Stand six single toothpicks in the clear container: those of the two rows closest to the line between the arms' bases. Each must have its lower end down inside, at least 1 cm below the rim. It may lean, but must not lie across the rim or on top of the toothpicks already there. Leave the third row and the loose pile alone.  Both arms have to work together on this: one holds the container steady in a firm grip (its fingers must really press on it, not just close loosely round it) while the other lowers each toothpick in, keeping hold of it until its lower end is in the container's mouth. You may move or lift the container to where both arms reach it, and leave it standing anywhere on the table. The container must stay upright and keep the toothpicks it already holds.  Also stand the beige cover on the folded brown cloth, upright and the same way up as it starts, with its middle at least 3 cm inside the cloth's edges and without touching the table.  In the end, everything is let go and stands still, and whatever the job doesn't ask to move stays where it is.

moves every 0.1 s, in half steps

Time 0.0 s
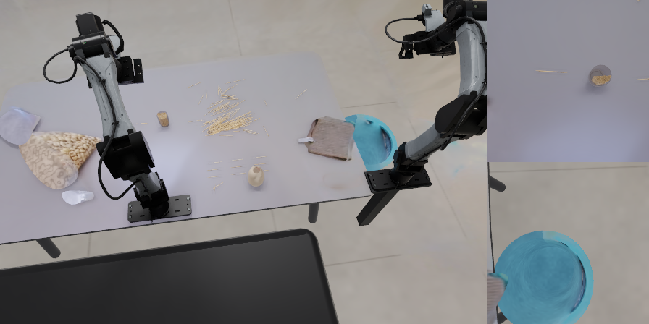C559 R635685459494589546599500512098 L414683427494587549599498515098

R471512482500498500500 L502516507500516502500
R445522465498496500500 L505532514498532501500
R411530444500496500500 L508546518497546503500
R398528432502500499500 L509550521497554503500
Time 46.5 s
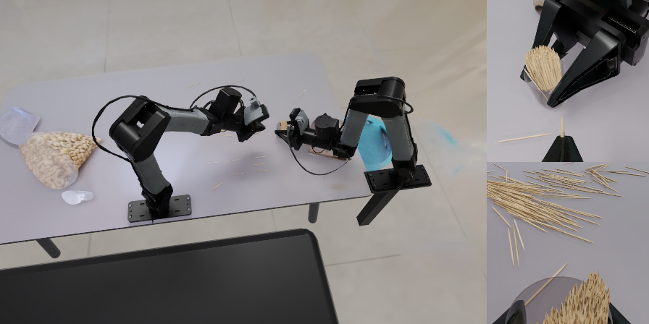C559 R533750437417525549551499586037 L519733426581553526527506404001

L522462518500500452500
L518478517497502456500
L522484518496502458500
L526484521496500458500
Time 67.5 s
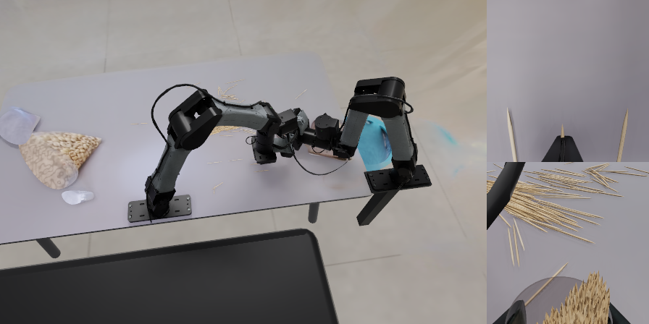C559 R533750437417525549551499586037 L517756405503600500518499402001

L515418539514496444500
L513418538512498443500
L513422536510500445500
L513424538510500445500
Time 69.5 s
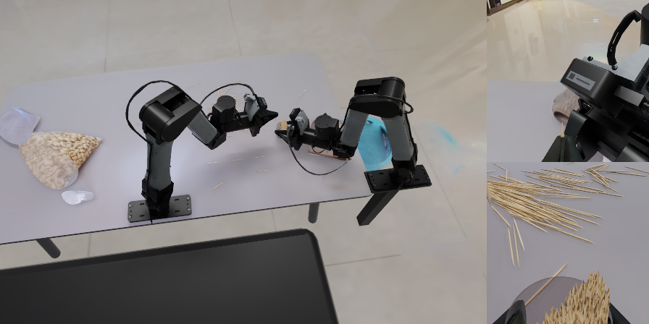C559 R533750437417525549551499586037 L530728433595509530530501405001

L528518513491500485500
L522494512496500491500
L519466513505500489500
L514454516509498488500
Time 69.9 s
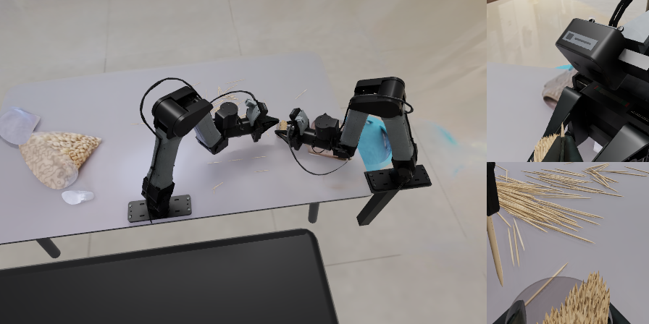C559 R533750437417525549551499586037 L531734432595510529530494405001

L514454516511498490500
L513458516510498492500
L513458516510498492500
L507466512508500494500
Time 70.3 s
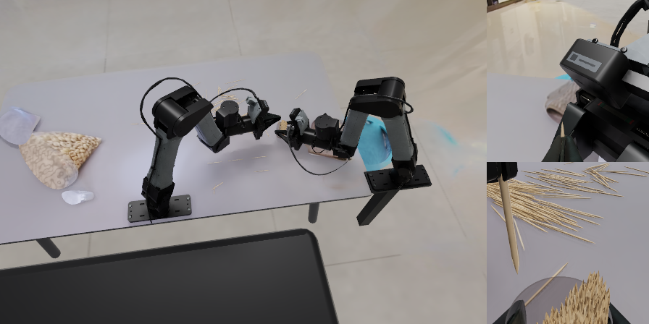C559 R533750437417525549551499586037 L532731434595507530530496405001

L504476507505500495500
L501482502
L500486502
L500488502
L500488500
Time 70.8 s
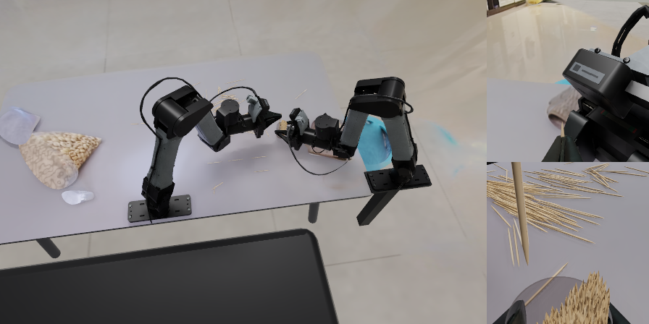C559 R533750437417525549551499586037 L533730434595505530530496405001

L500488500
L500490500
L500494500
hold
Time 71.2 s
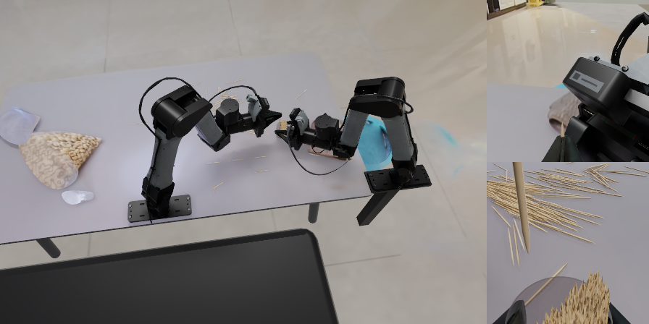C559 R533750437417525549551499586037 L533729434595504530530497405001

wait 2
L500514502
L498526501
L500544502
L500570502495500505500
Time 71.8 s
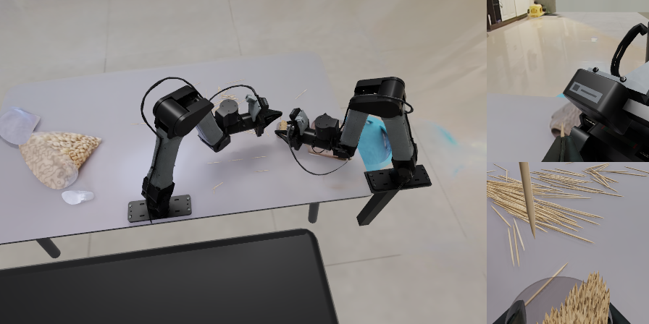C559 R533750437417525549551499586037 L533728435595500530530499405001

L500578500492500506500
L498572500492500506500
L498560500492500506500
L498554500494500507500
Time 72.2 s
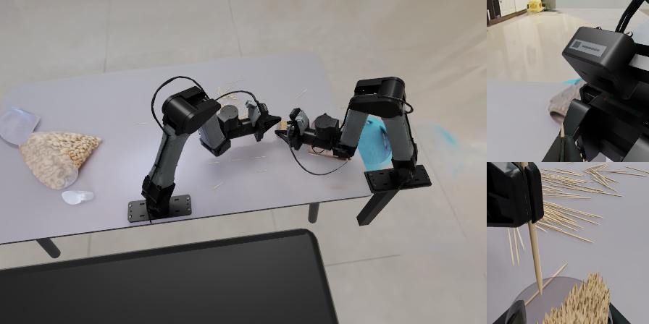C559 R533750437417525549551499586037 L533735435595501530530499405001

L498544500495500505500
L498538500495500505500
L498536500495500505519
L498534500495500505519
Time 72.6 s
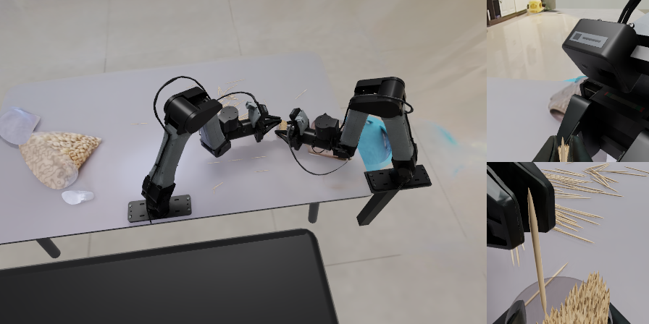C559 R533750437417525549551499586037 L533736435595501530530499405013

L498534500495500505511
L499534498495500505500
L499526498495500505500
L498514500
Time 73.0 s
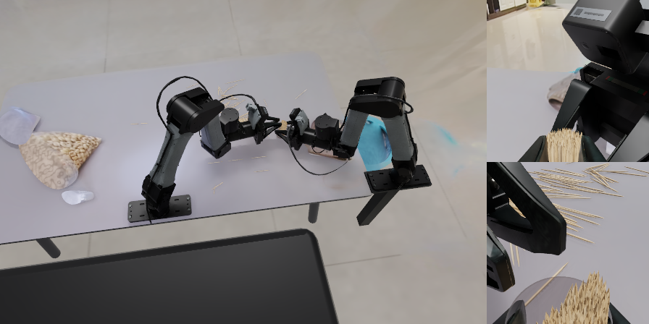C559 R533750437417525549551499586037 L533739435595503530530497405018

L498508500
L498506500
L498506500
hold
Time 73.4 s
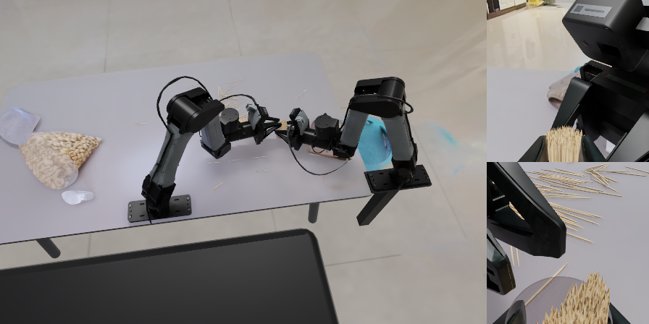C559 R533750437417525549551499586037 L533740435595504530530497405018

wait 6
L480492480499500506500
L462482463497500512500
L462472453494504531500
L474452458498506547500
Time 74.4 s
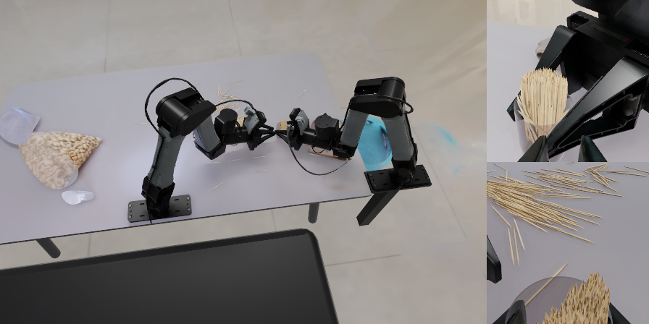C559 R533750437417525549551499586037 L527745428593526527531489405018

L485442455506510555500
L493442455512514557500
L505444456516516558500
L509446463516514558500
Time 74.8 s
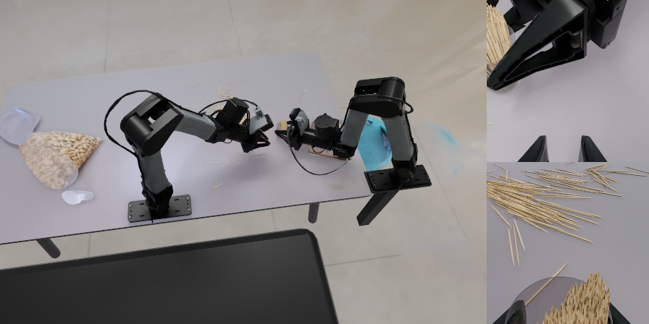C559 R533750437417525549551499586037 L521744416575565513527489404018

L509450465516514558500
L506454469514512559500
L506458470511512561500
L507470471507510562500
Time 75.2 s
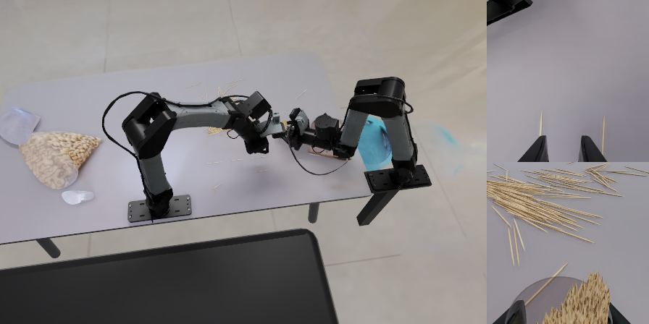C559 R533750436417525549551499586037 L519740406544590504521494402018

L505490472504510565500
L503498472502510566500
L506514475503508554500
L508532475503506544500
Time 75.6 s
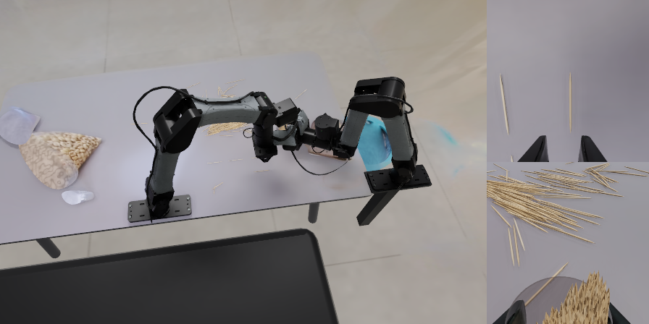C559 R533750436417525549551499586037 L518742398507600496515495401018

L506552485506502526500
L507564496508500510500
L504556501508498502500
L494554499
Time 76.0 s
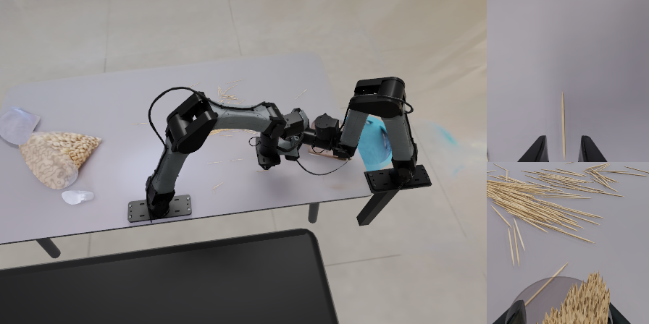C559 R533750436417525549551499586037 L519751397500600497515497401018

L493546496
L495540497
L495530495
L497524495
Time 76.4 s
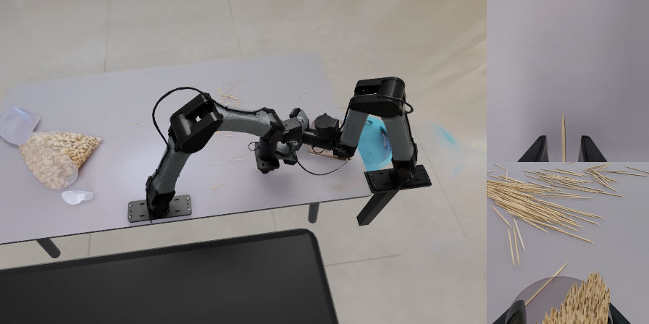C559 R533750436417525549551499586037 L519757397499600497516497401018

L497516495
L497510497
L497510497
L497510495
L497510495
L497510497
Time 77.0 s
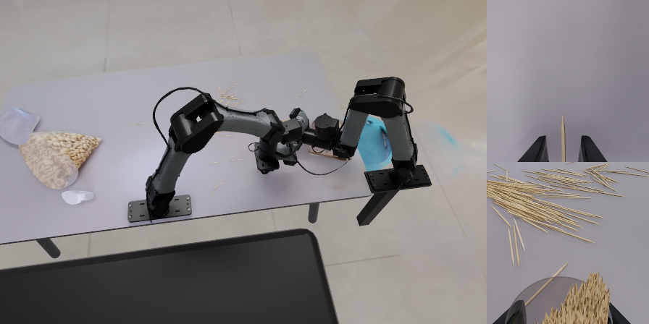C559 R533750436417525549551499586037 L519757397499600498516498401018

L497510497
L497510497
L497510497
L497510495501502502495
L497508495501502502495
L497510495500502502495
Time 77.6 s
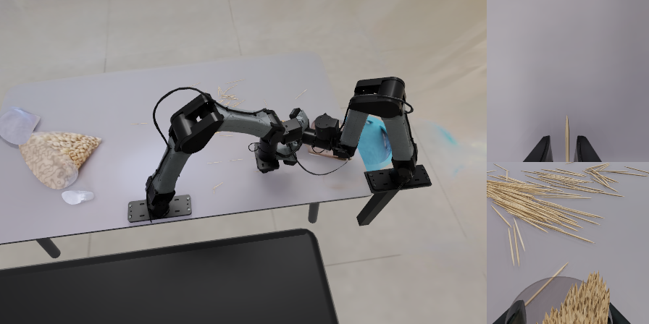C559 R533750436417525549551499586037 L519757398498600499516499401014

L497510495500502502495
L498508493500502502495
L498508491498502501495
L496508493498502501495
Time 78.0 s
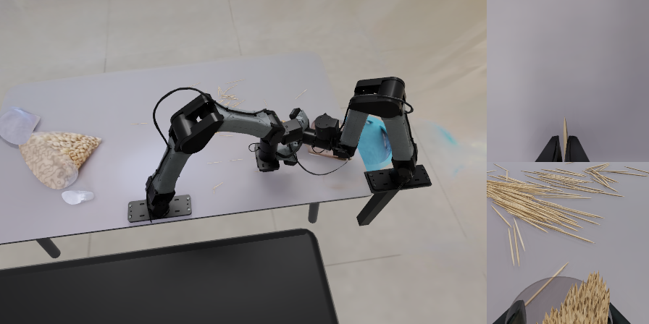C559 R533750436417525549551499586037 L519757398499600500515500401003

L495508495498500501495
L495508495
L493508494
L495508495
L495508495
L495484503500500502509
L495458511
L501448521502500486500
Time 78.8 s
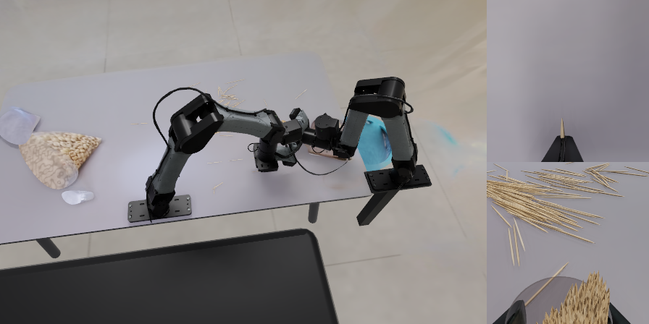C559 R533750436417525549551499586037 L517757397496600498515499401001

L516440533509498465500
L518432542513496450500
L508426541512496447500
L506430541509498449500
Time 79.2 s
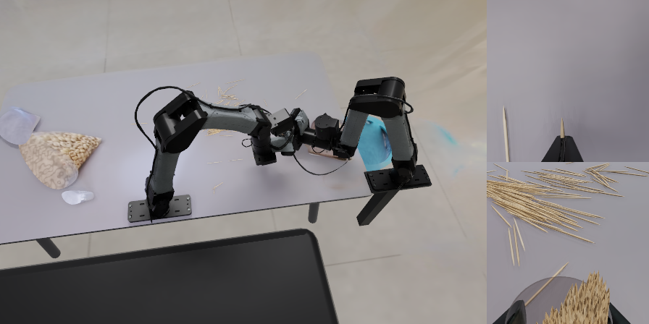C559 R533750436417525549551499586037 L520752402516599504518501402001

L502436542509500451500
L502438542509500449500
L504436540509500449500
L505436538509502449500
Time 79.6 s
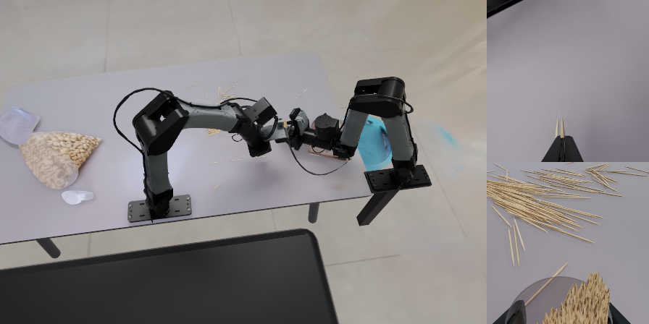C559 R533750436417525549551499586037 L521746411545589512522502403001

L505436536511502449500
L503436536511502449500
L503434536509502449500
L503434536509502451500
